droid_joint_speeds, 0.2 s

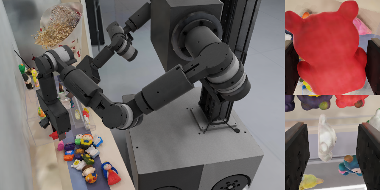R joints 148 -107 2 79 12 -95 -97, 529 -25 143, 71 3 -70, 10 -99 6, 31. L joints -143 -94 143 -69 -40 100 -80, 565 193 127, 4 -7 -100, 46 -88 8, 41. Torso joints 240. Base. Head 0 55. Camera 387 914 829, -14 -78 -62, -98 18 0

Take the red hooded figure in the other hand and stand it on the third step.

[0.00, 0.00, 0.00, 0.01, 0.00, -0.02, 0.00, 0.64, -0.02, 0.00, 0.00, -0.02, -0.02, 0.04, -0.02, 0.56, 0.000, 0.000, 0.000, 0.00, 0.00, 0.00]
